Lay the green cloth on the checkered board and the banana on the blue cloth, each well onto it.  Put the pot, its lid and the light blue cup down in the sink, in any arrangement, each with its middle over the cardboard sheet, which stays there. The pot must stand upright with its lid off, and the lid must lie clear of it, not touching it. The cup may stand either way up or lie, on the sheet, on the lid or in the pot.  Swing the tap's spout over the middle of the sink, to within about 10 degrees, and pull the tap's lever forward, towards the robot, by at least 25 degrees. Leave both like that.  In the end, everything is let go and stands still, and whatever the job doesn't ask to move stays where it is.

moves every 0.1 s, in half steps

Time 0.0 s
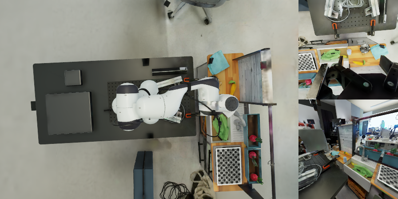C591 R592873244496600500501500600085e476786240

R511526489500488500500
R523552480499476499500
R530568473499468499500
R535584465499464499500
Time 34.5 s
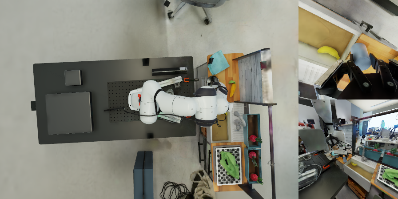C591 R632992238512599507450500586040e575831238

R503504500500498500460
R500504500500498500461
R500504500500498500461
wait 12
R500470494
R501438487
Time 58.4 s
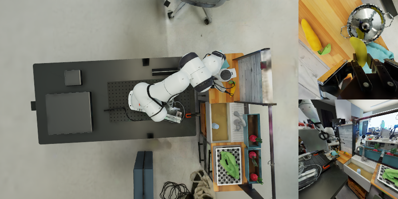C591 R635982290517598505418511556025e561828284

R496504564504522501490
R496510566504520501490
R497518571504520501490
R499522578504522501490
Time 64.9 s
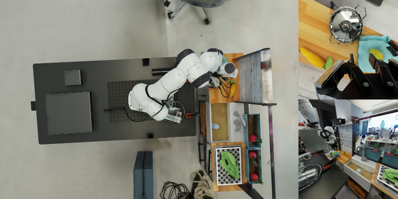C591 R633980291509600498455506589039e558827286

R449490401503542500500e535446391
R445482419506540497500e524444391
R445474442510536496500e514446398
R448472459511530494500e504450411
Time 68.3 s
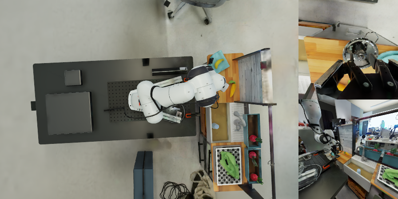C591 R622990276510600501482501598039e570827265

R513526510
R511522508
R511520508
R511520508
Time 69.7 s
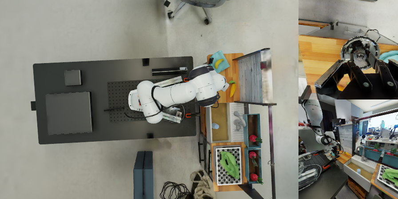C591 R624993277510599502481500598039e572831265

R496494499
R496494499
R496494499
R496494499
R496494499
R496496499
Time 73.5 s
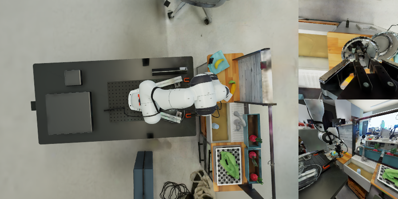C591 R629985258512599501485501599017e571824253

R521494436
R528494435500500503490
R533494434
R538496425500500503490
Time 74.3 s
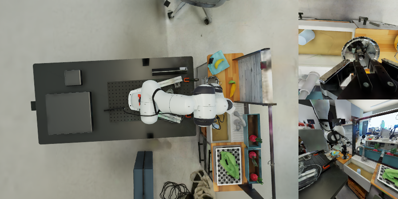C591 R635984236512599500489501599017e572824239

R531508435
R531510429501500504490
R528512426
R530510417499498504490
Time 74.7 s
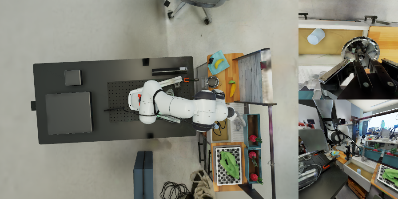C591 R637984226511599501490501600017e572825233

R525510429
R521510425499498504490
R520510421497498506490
R520510409497498506490
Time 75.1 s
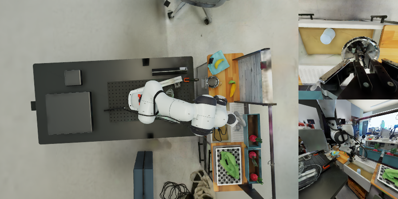C591 R639984213510599500491501600017e571827226

R518508425
R517510418497498506490
R516510414497498506490
R517510404497498506490
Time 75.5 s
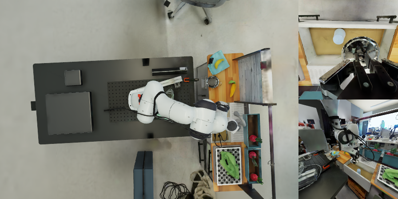C591 R640984202509600500492501600017e571828221

R516510419496498504490
R517514415496498504490
R520518412496498507490
R523520404496498507490
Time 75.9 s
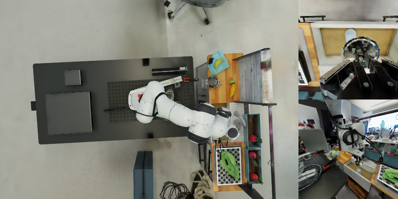C591 R641984190508600499493501600017e570830215

R520518418496498507490
R527530417493498510490
R534542418490498513490
R542552412489496514490
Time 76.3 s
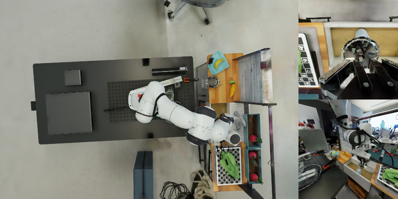C591 R643986180505600498493502600017e571835212

R540548429489496511490
R534566441490496510490
R530582453490496510490
R527598456490496510490
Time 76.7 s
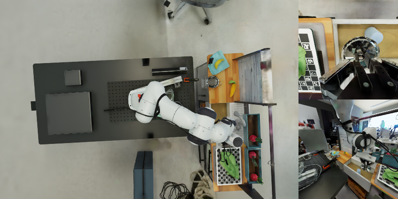C591 R646994173502600497493503600017e573845210

R523580463490496507490
R520586469492496506490
R517584477492498506490
R516582482492498506490
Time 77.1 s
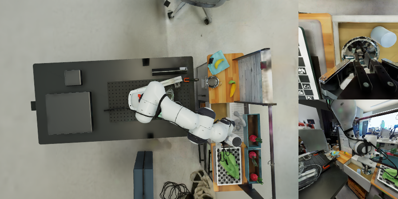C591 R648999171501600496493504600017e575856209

R511578483492498506490
R511562483493498504490
R510552484493498504490
R510542484493498504490
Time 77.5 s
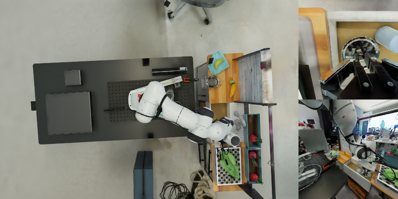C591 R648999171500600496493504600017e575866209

R508536486493498504490
R506530486493498504490
R506528486493498504490
R504526487493498504490
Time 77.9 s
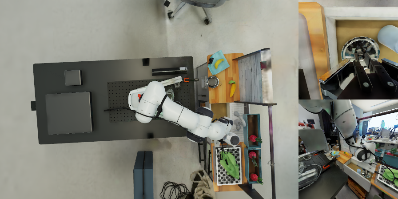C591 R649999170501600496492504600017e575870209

R504524487493498504490
R501524487494498506490
R501522487494498506490
R501520487494498506490
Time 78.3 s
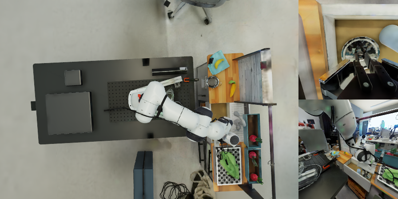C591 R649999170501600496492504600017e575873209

R501516487493498504490
R501512487493498504490
R500510489493498504490
R500508489493498504514
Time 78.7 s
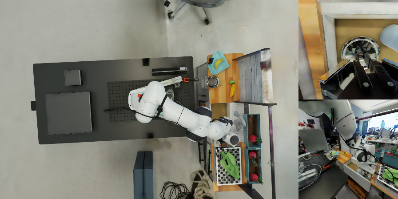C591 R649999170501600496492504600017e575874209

R500508489493498504513
R499506490494500506513
R500506494496502504506
R501504499
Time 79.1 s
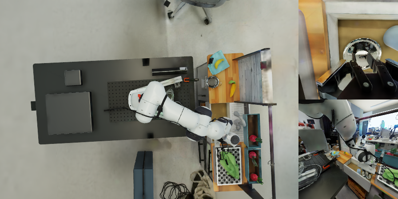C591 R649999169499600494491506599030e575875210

hold
hold
hold
hold
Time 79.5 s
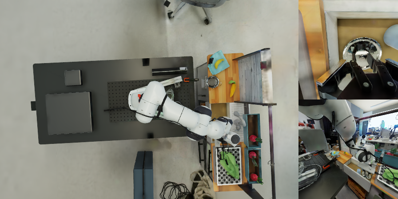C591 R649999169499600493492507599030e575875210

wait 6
R500452503
R499404504
R490362513
R476332524
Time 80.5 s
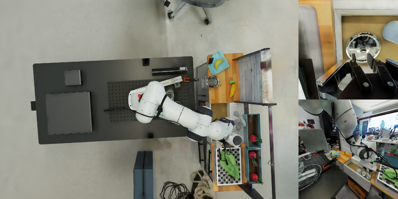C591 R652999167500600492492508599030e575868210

R466366528
R431386555503494503500
R400404578504488504500
R391424589503486503500
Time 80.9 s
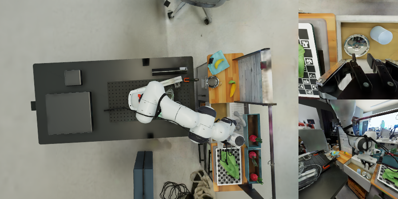C591 R647997172498600493491507599030e575850212

R394430595503484500500
R402432592504484499500
R425444572503486497500
R439450575503486497500
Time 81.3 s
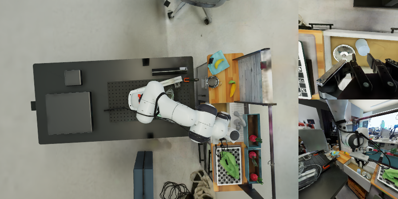C591 R635991183497600494487505599030e573836216

R452454582501486496500
R459458595503486494500
R469464579503488494500
R477468582501490496500
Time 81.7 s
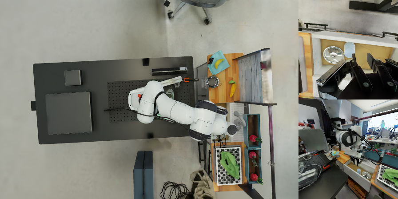C591 R631988194497600496481504598030e571830220

R486472585500492494500
R491474596500492494500
R493478581500494494500
R493478583500494494500
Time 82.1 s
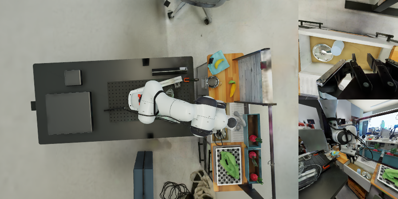C591 R630987206497600496477503597030e572827226

R493476583501494493500
R494476591501494493500
R494476574503496494500
R496476578503496494500
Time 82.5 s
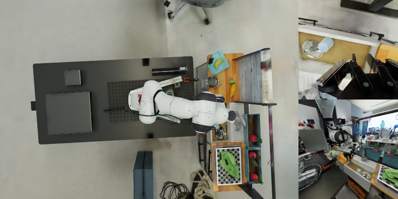C591 R629986218497600496474503597030e572826232

R494476582503494494500
R494476593503494494500
R494478576501496493500
R496478581501496493500
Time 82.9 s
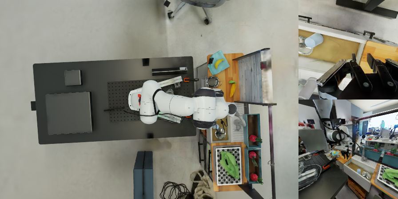C591 R629986230497600497471502596030e572825237

R496478583501496493500
R496478592503494494500
R496480575503496494500
R496480578503496494500
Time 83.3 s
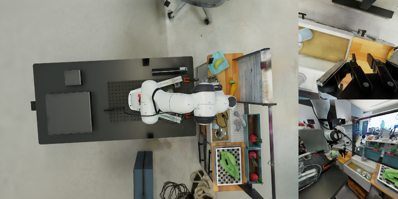C591 R629985241498600498468502595030e572824243

R494482582503496494500
R494482588503496494500
R496482575503496494500
R496482569503498494500
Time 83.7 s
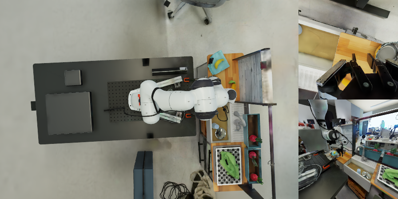C591 R629985253498600498465501594030e571824249

R497482559503498494500
R499484552503500494500
R500484545504500496500
R500484540
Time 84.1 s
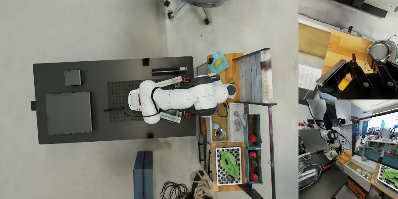C591 R628985260498600498463501593030e571824252

R501486533
R503486531503500494500
R504486530
R503486531
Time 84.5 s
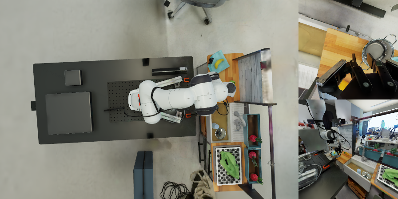C591 R628985263498600498462501593030e571824254

R504486530
R506486523
R507486516
R508486511
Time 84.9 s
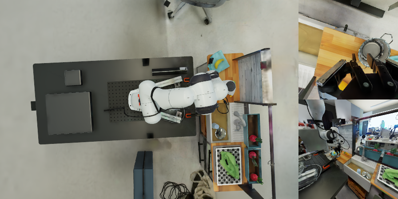C591 R627985265498600498462501593030e570824255

R508486508504502496500
R506488506
R501490504
R499494504
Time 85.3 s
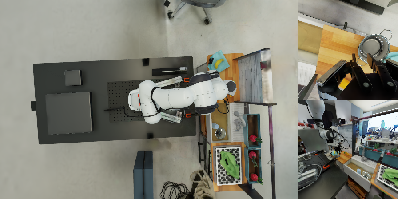C591 R629983266500600499464501593030e570823255

R494498503
R493500501
R493500499
R496500499
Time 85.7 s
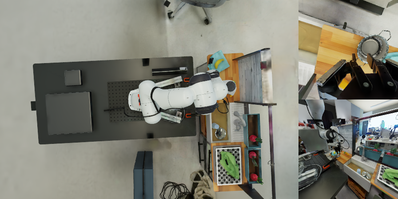C591 R628983267500600500463500593030e570823255

hold
hold
hold
hold
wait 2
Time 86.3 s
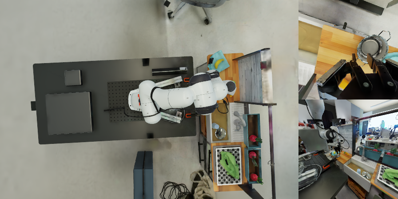C591 R628983266500600500463500593030e570823255

hold
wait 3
R499528501
R499548501
R500564503
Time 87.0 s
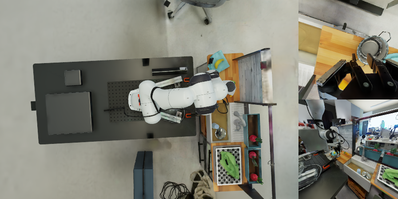C591 R627984266500600500463500593030e570823255

R503572503
R510562504
R516556504
R518550504
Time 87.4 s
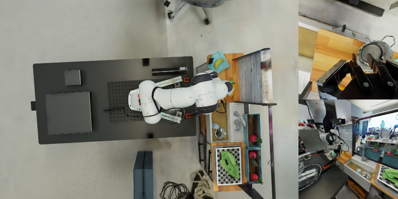C591 R626991266499600500463500593030e573828255

R518546504
R518544504
R517542503
R517542503
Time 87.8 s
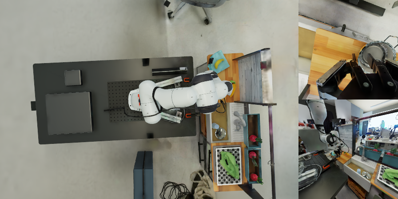C591 R626994266499600500463500593030e574831256

R516538504
R516534504
R514532503
R514528503
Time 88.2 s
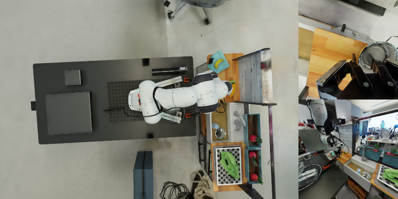C591 R626996267499600500463500593030e575833256

R514526503
R514522503
R514522503
R514520503499500499470
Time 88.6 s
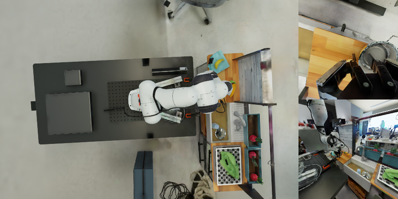C591 R627997267499600500463500593029e575834256

R513520501499500499470
R510520501499500499473
R507516501499500499482
R506510500499500499491
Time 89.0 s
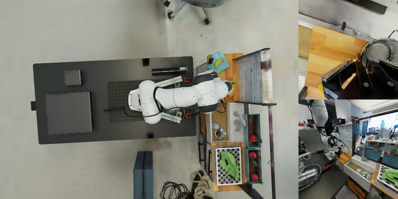C591 R628998267500600500463500593007e576835256

R500508500497500500493
R500508500497500500493
R500508500497500500493
R500508500
R499508499
R499508499
R497508497
R497508497
R497508497
R497508497
R497508497
R497508497
R497508497
R497508497
R497508497
R499478496501500501493
R500448494
R501418467507512504493
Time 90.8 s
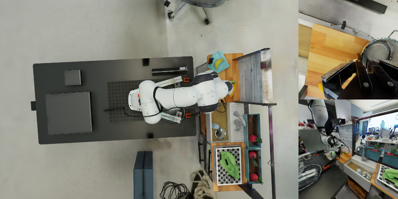C591 R629997267501600501463500593007e576834255

R499392442513524507493
R497402415513526510493
R494420398510522510493
R493442400506518508493
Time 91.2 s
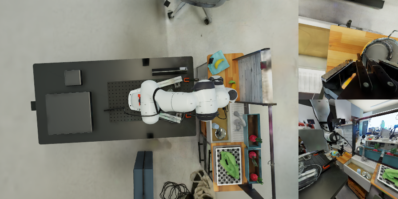C591 R634988255501600505475495597007e574828245

R493462408504516507493
R497474418504514507493
R503478421504512507493
R513480419504512507493
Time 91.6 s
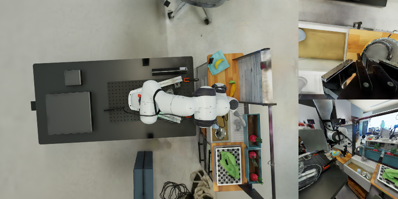C591 R635987241500600505483495598007e573828237

R518482417504512507493
R521486414504512507493
R520496412503514506493
R517504409503516506493
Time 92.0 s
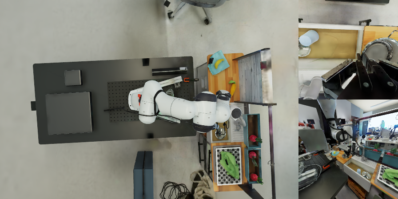C591 R639986227500600506491494599007e573829230

R516508408501516507493
R511518409501520507493
R509524409501522507493
R506530412503524508494
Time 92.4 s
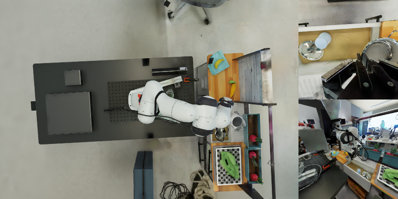C591 R641989214499600506501494600007e574834225

R506550429503520508494
R506568446501518507493
R506578463501516507494
R504588479501512507494
